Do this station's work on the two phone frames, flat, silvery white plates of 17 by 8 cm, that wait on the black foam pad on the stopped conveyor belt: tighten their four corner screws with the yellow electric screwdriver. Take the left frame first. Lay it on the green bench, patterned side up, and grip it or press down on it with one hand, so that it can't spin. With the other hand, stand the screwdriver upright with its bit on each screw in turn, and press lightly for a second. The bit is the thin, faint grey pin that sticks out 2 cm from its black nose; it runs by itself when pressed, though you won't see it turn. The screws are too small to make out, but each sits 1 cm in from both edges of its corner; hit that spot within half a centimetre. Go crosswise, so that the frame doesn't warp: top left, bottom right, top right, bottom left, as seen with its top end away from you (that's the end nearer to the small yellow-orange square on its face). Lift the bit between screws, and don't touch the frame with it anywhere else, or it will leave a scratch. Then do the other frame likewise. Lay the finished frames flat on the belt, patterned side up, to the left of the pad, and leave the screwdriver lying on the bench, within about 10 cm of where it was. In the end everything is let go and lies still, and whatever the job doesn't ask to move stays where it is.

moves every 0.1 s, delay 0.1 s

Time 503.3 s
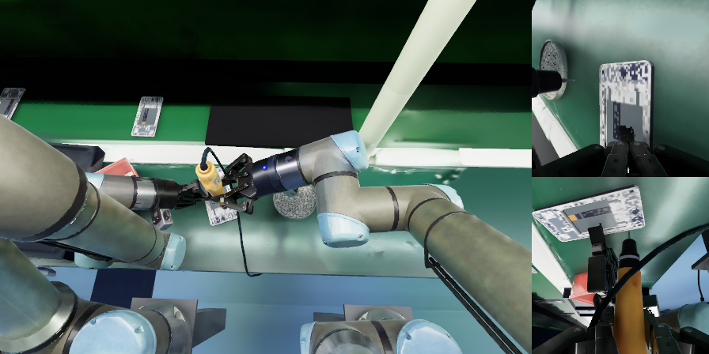C566 R471647308414551495505499400031 L464685320567570523433571478000

R500498501
R500498501
R500498501
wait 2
R506500503500502501490
R523499509500506500490
R545500514500512500490
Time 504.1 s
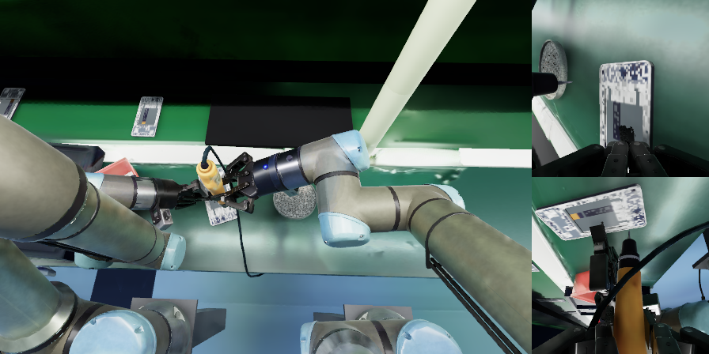C566 R472647309413550497503500400031 L464685320567570523433571478000

R563501517500517500490
R570505515500521500490
R569507511500522500490
R560509506501520500490
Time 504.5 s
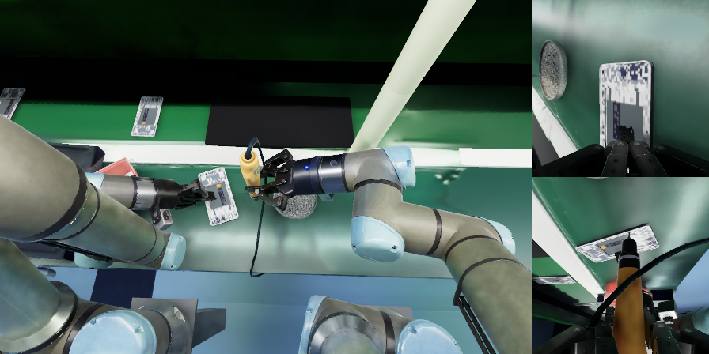C566 R494647314415550516482500402031 L464685320567570523433571478000

R547510503501516501490
R529508501500510501490
R512504500499505500490
R502501499
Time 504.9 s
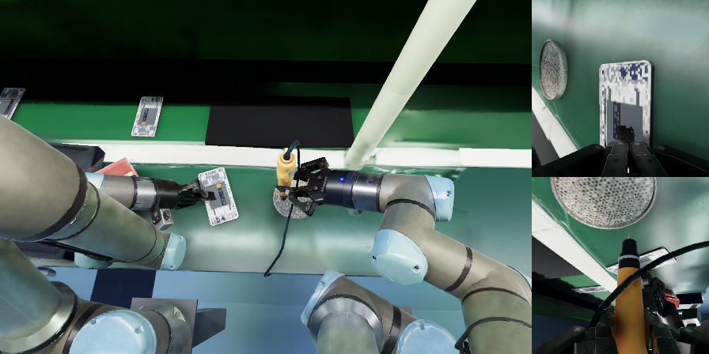C566 R510650316419549531464500407031 L464685320567570523433571478000

R500501499
hold
hold
hold
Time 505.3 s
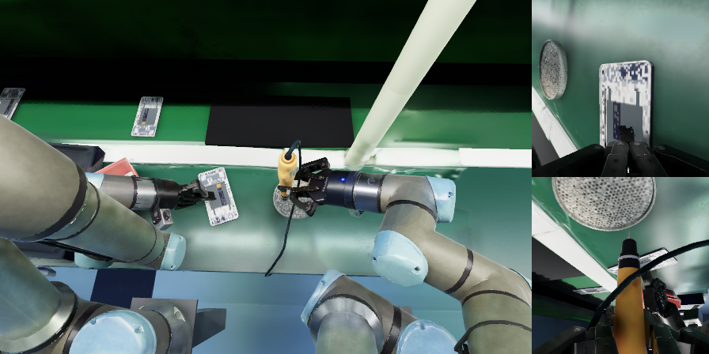C566 R510650316419550532463500407031 L464685320567570523433571478000

hold
hold
hold
hold
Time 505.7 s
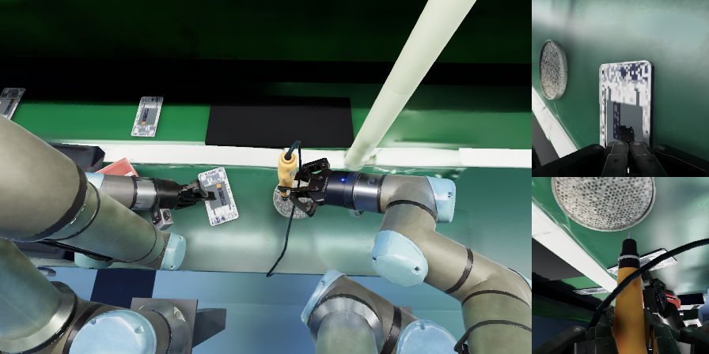C566 R510650316419550532463500407031 L464685320567570523433571478000

hold
L500499499
L500496499
L503494500498500507522
L505494501496500514522
L508494501494500519540
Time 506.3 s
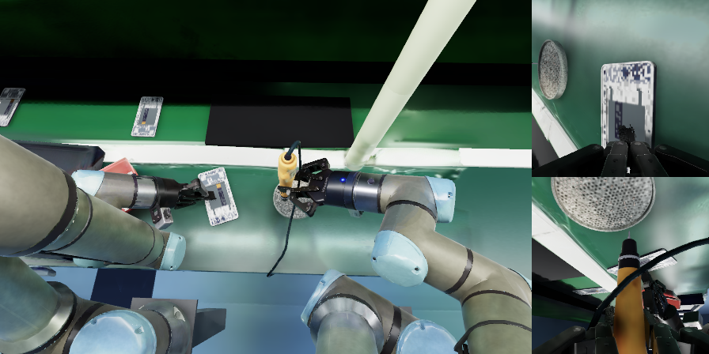C566 R510650316419550532463500407031 L464683320564574521430567476008

L507495502494500520530
L508495502494500520540
L507495502494500520529
L504496501493500519540
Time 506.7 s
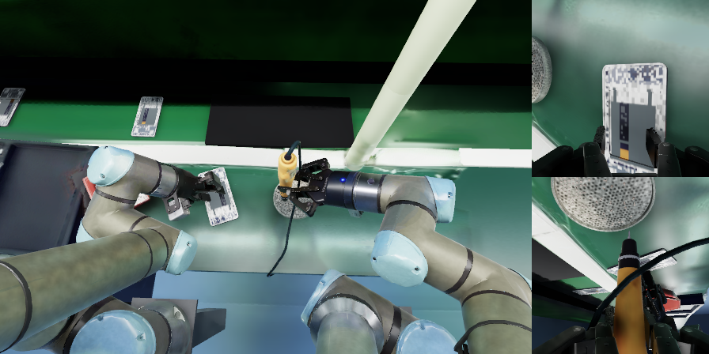C566 R510650316419550532463500407031 L467682320543589515416546472052

L501498500493500519529
L499500500493500519521
L499500499494500519508
L499500500494501519500
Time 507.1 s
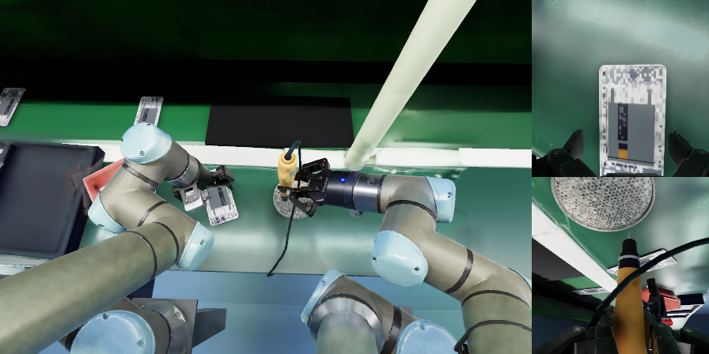C566 R510650316419550532463500407031 L467681320520598507407521469087

L499500499494501520500
L499500500496500513500
L499500499498500506500
hold
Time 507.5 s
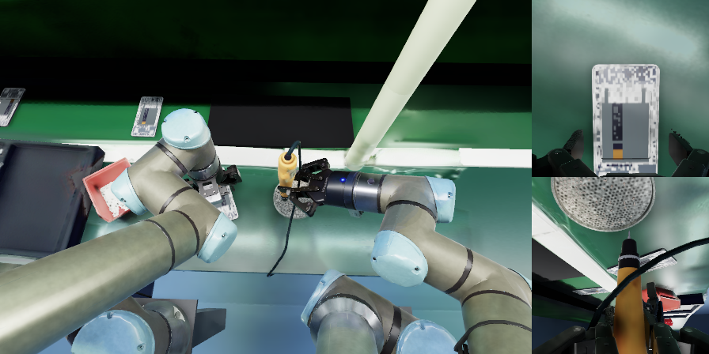C566 R510650316419550532463500407031 L467681320500600501405500469087

hold
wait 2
L500503500
L500506501
L500509501500499500500
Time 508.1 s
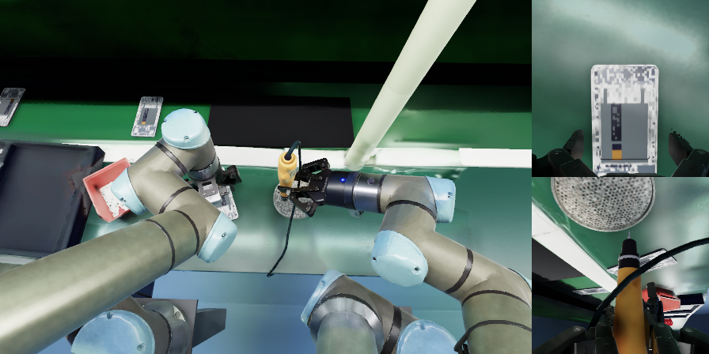C566 R510650316419550532463500407031 L467682320500600500405500469087

L499509500
L499508499
L499507499
L499506499
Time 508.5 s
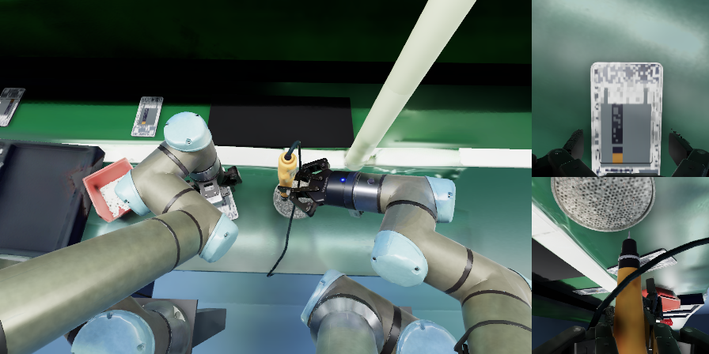C566 R510650316419550532463500407031 L467684321500600500405500468087

L499506499
L499505499
L499505500
L499504500499499500500
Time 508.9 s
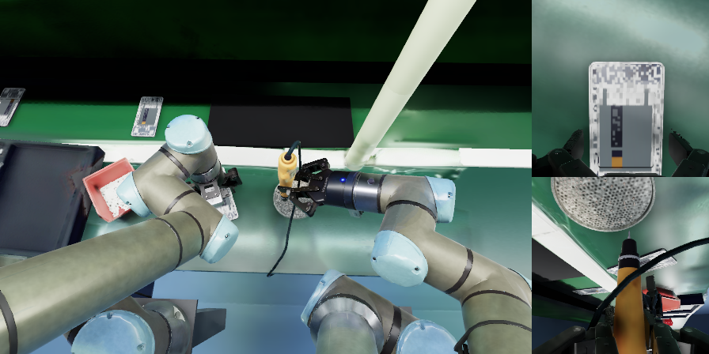C566 R510650316419550532463500407031 L467686320500600500405500468087

L499504500
L500503499
L500503500
L500503500
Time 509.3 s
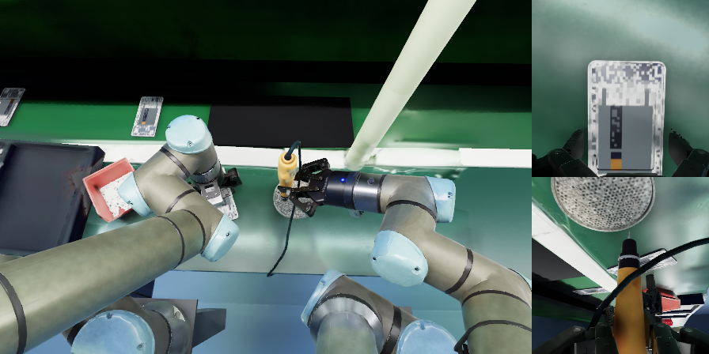C566 R510650316419550532463500407031 L466687321500600500406500467087

L500504499
L499503499
L499504499
L500504499
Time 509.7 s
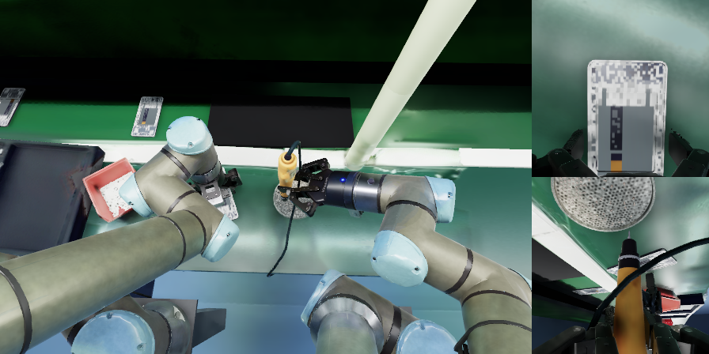C566 R510650316419550532463500407031 L466688321500600500406500467087

L500504499
L500503499
L499503499
L499503499
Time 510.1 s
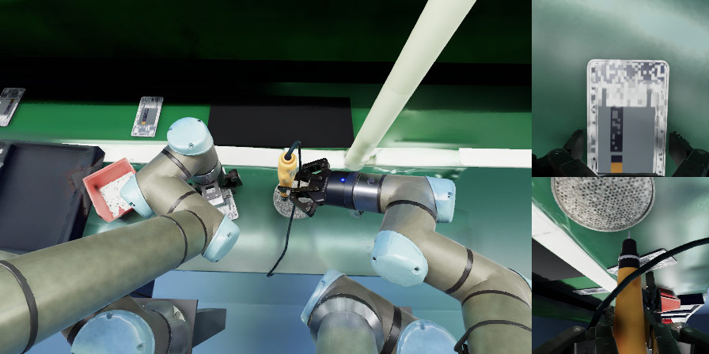C566 R510650316419550532463500407031 L467689321500600500406500467087

L499502499
hold
hold
hold
L500501500500500500460
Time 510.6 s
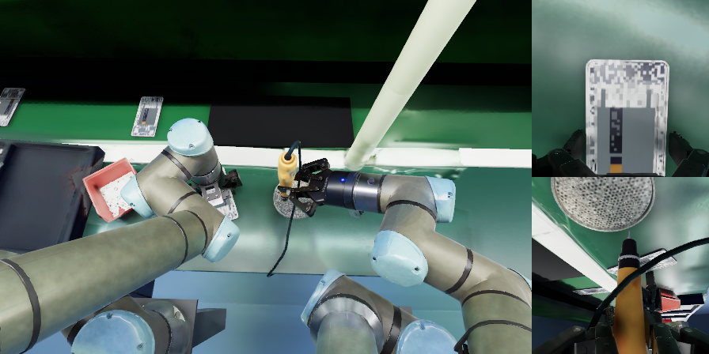C566 R510650316419550532463500407031 L466689320500600500406500467087

L500500500500500500460
L500500500500500500460
L500500499500500500460
L500500500500500500460
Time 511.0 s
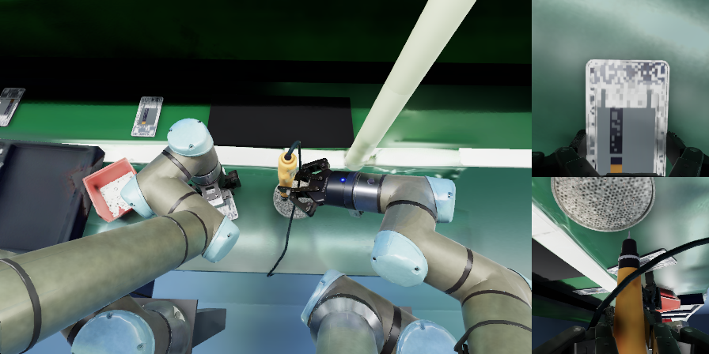C566 R510650316419550532463500407031 L466690320500600500406500467079

L500500500500500500460
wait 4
L499484504500502500490
L497467508500504500490
L492457524501510499490
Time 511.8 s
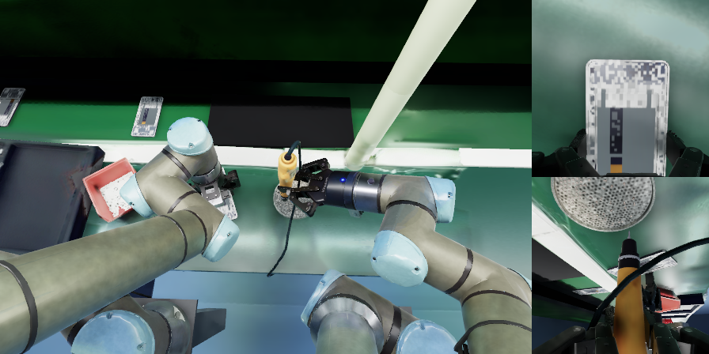C566 R510650316419550532463500407031 L466687321500600499405499469079

L487460536501515499490
L484464546501518500490
L483465547500518500490
L484469544500517500490
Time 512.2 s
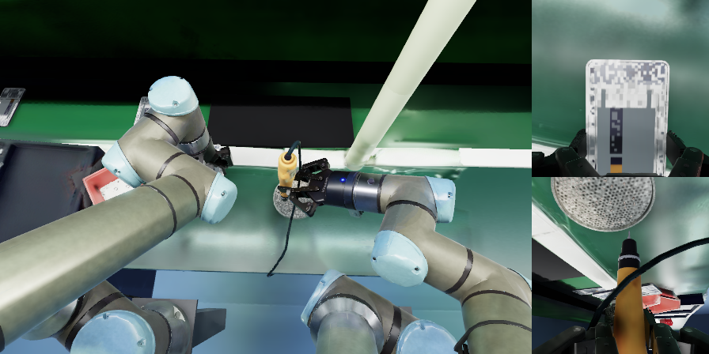C566 R510650316419550532463500407031 L461672334500600500401500486080

L485471540500515500490
L492483523500509500490
L496492510500504500490
hold
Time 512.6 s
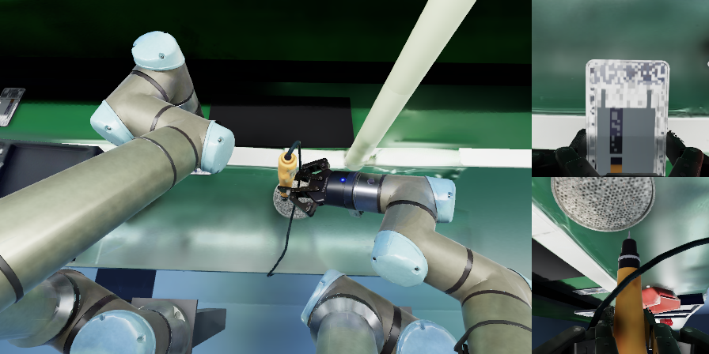C566 R510650316419550532463500407031 L457664346500600500400500502080

hold
hold
L499502507
L495507524
L487515548
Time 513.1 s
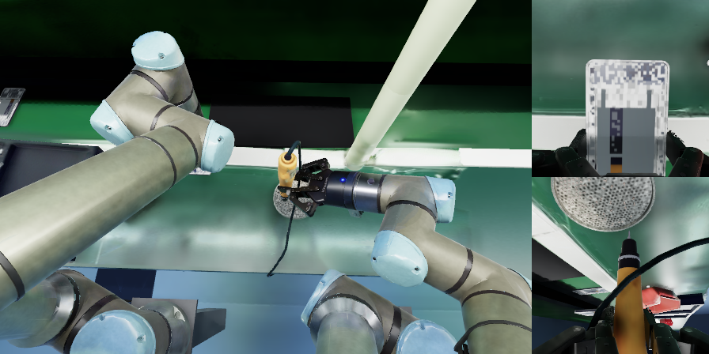C566 R510650316419550532463500407031 L457664347500600500400500503080

L477526568
L466538581
L456550584
L448557579
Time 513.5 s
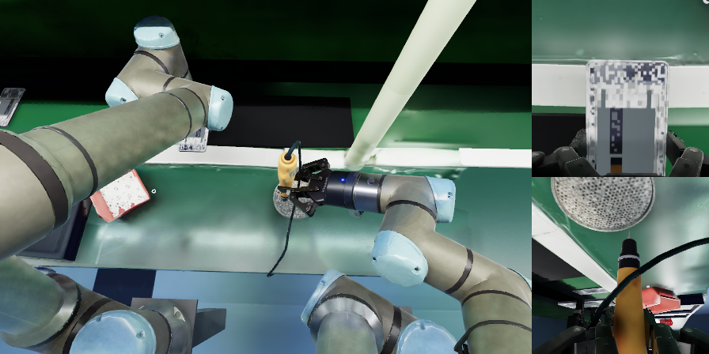C566 R510650316419550532463500407031 L448674371500600500400500503080

L446558567
L452551550
L467535531
L485517513
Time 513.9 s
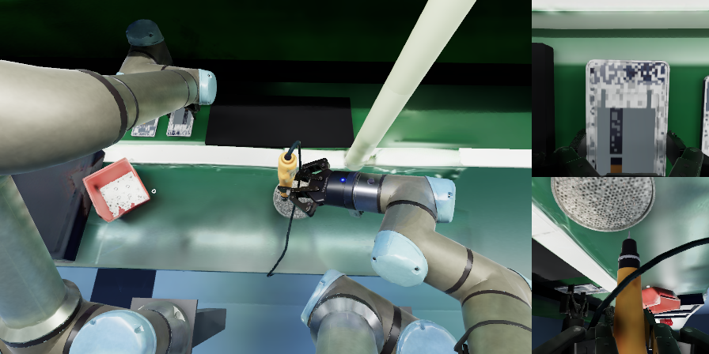C566 R510650316419550532463500407031 L430694394500600500400500503080

L497504504
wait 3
L500502500
L500504500
L500505500
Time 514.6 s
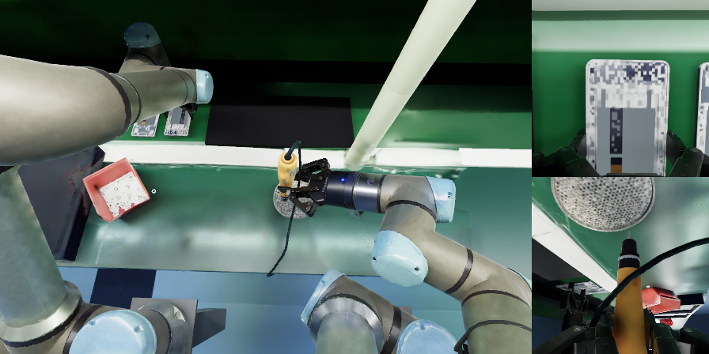C566 R510650316419550532463500407031 L427697396500600500400500503080

L500504500
L500503500500500500514
L500502500500500500508
L500501500500500500508
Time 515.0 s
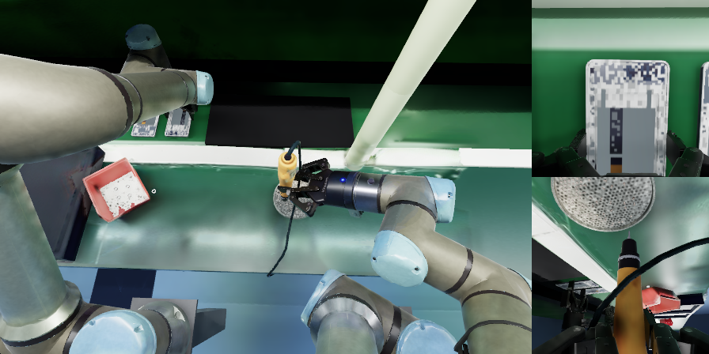C566 R510650316419550532463500407031 L427698396500600500400500503081

L500500499500500500505
L500487499
L500475499
L500459496
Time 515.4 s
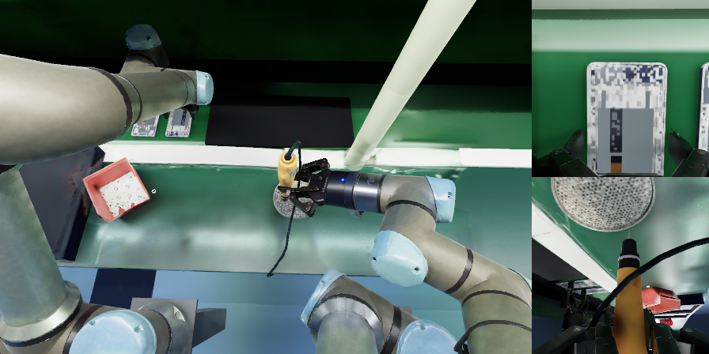C566 R510650316419550532463500407031 L427696396500600500400500503087

L500455492
L500451488
L500452486
L501468491
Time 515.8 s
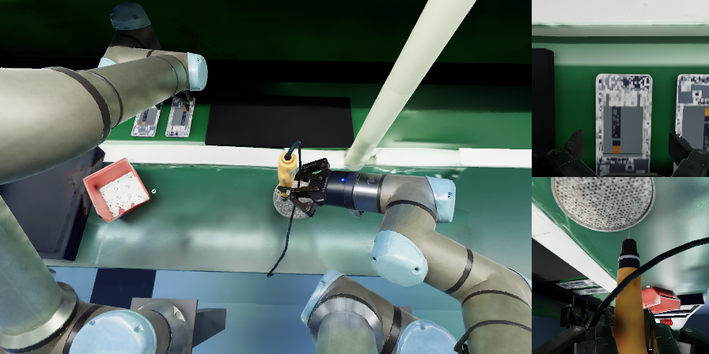C566 R510650316419550532463500407031 L427680393500600500400500503087

L501486496
hold
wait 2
R496503500495504497490
R492507499490508495490
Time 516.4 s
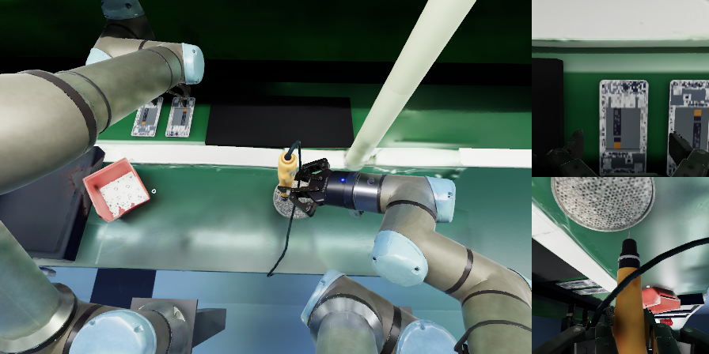C566 R510650316420550532463499407031 L427675391500600500400500503087

R489509497486511492490
R490509497486511492490
R490509498486510492490
R490510498486510493490
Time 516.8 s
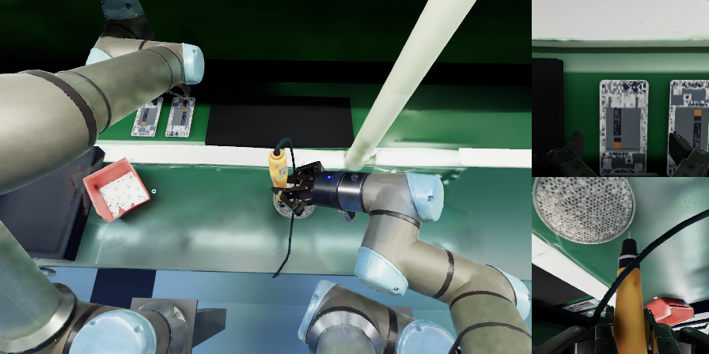C566 R507653315429562533451489414031 L427675391500600500400500503087

R490508498486510492490
R490508498486511492490
R490508498487511492490
R490509498487511492490
